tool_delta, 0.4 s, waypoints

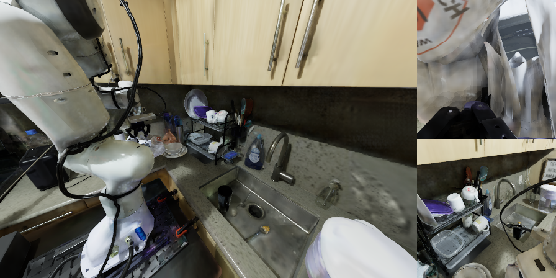R -427 334 701, 3 100 1, -65 3 -76, 43. Camera 579, 1 41 91, 100 -2 0

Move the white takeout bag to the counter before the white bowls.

R539461497497498488460
